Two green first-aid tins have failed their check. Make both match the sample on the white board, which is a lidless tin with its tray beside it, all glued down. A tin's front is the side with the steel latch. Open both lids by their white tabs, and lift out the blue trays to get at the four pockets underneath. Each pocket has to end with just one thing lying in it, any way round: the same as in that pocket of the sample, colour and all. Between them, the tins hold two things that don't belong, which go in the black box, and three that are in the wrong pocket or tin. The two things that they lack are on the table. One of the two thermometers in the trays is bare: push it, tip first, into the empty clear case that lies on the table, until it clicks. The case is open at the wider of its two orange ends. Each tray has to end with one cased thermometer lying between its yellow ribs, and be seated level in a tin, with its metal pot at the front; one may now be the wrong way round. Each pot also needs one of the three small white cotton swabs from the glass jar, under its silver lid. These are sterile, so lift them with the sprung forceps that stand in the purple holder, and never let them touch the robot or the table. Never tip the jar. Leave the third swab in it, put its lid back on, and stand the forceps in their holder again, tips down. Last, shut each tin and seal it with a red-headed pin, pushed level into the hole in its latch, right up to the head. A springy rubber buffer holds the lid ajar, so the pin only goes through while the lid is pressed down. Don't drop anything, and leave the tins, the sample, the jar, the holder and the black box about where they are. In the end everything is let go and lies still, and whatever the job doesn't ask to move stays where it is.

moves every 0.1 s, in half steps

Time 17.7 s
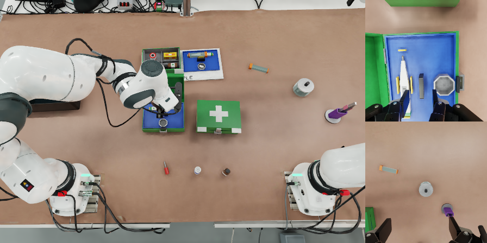C570 R653646407501600491600498494089e641592297 L474739349500600500498500400031e400596298

L502522500500496500480
L502524502
L504524504
L504524508
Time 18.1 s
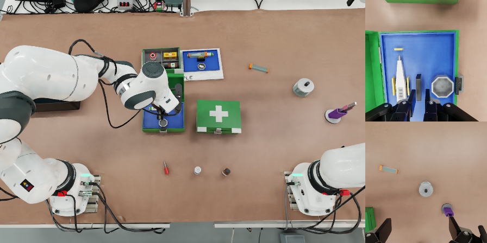C570 R653646407501600491600498494089e641592297 L474741348499600498500498400019e401597300

L504524508504498498500
L504524510
L502526512
L502526512
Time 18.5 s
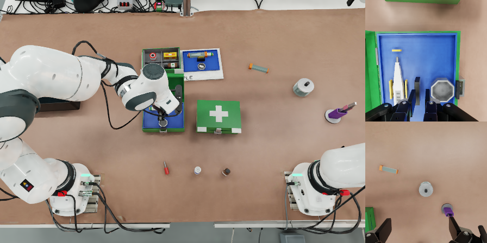C570 R653646407501600491600498494089e641592297 L475744347500600498501498400019e402597301

L500528512
L500526512
L500500500500500500500
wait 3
L500500502
hold
L498500504
L498500506502500500500
L498500508
L498500510
L498502510504502500500
L496504510
L496510510
L496516510
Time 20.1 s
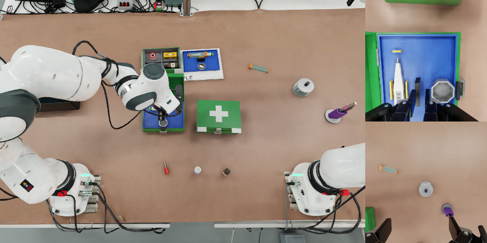C570 R653646407501600491600498494089e641592297 L475744348500600498501498400019e402598301

L496522510
L498526512
L498528512
L500500500500500500500
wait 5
L498500504
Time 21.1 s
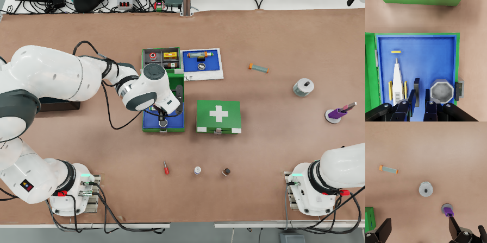C570 R653646407501600491600498494089e641592297 L475744347500600498501498400019e402598301

L496500504
L496500504
L498500504
L498500504
L498500506502502500500
L498500506
L498500508
L498500508504502500500
L498502510
L496504510
L496510510
L498516510
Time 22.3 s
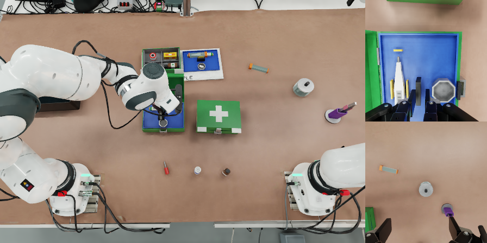C570 R653646407501600491600498494089e641592297 L475744348500600498502498400019e402598301

L498520510
L498524512
L498522512506502500500
L498516514506502500500
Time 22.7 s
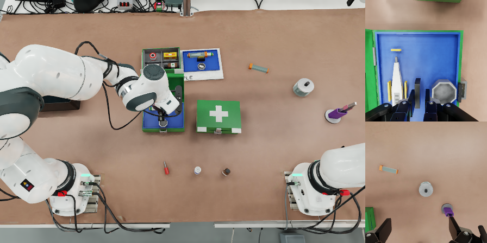C570 R653646407501600491600498494089e641592297 L474746347500600497502497400019e403599303

L500510514506502500500
L500504514506504500500
L500502514506504500500
L500502512506504500500
L498502512506504500500
L498502512506504500500
L498502512506504500500
L498504512506504500500
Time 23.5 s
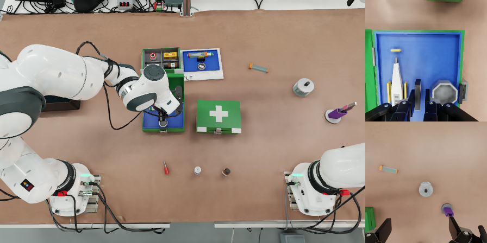C570 R653646407501600491600498494089e641592297 L475747348500600497502497400019e404599303

L498504512506504500500
L498504510
L498504508
L500502508
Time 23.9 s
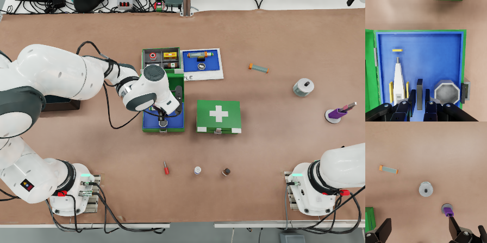C570 R653646407501600491600498494089e641592297 L475747349500600499501499400019e404599303

L500502506
hold
hold
hold
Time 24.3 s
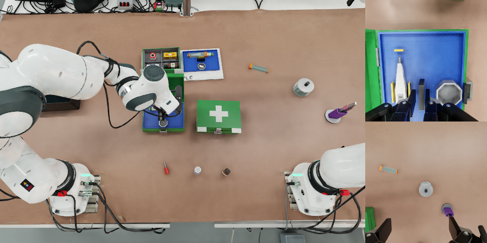C570 R653646407501600491600498494089e641592297 L474747349500600499501499400019e404599304

hold
hold
hold
hold
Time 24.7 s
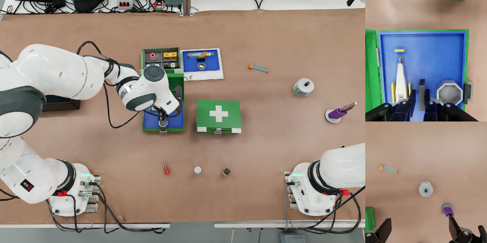C570 R653646407501600491600498494089e641592297 L475747349500600500501500400019e404599303

hold
hold
hold
hold
L498500500500500500481
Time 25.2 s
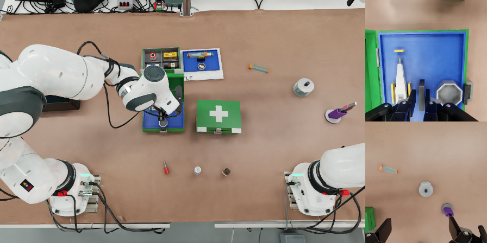C570 R653646407501600491600498494089e641592297 L475747349500600500501500400019e404599303

L498500498500500500481
L498500498500500500481
L498500500500500500491
L498500500500500500491
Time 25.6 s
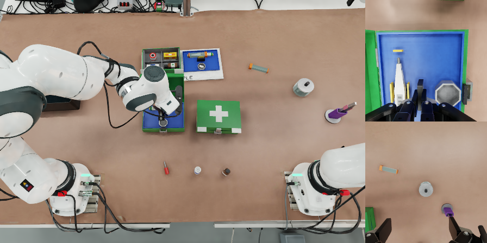C570 R653646407501600491600498494089e641592297 L475747349500600500501500400009e404599303

L498500500500500500491
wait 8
L498492498
L498484498
L498474498
L498466498
L496442494
L492422488
L464408484
L434406478
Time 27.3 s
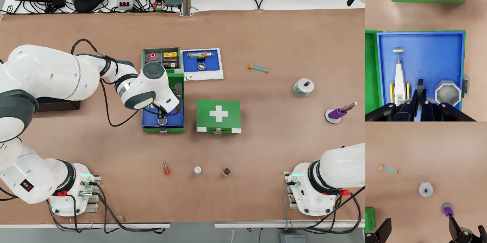C570 R653646407501600491600498494089e641592297 L474742350499600501501501400009e402597300

L390418472
L358432468
L332444468
L322450470
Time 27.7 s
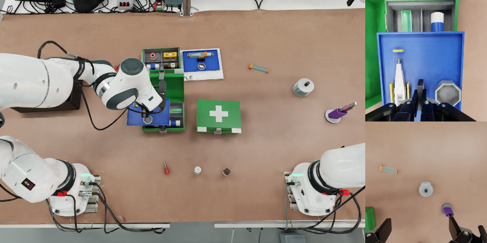C570 R653646407501600491600498494089e641592297 L458734348498600501501501400009e391591289

L322450486
L326448504
L340454530
L352462550500502494491
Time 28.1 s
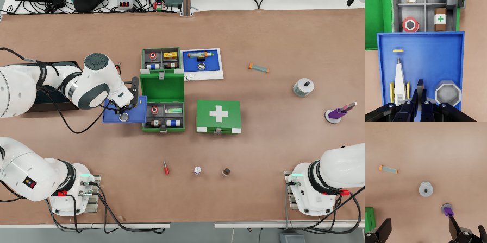C570 R653646407501600491600498494089e641592297 L429730351498600500502500400009e377588277

L378502572
L398538590
L424566612
L444586630
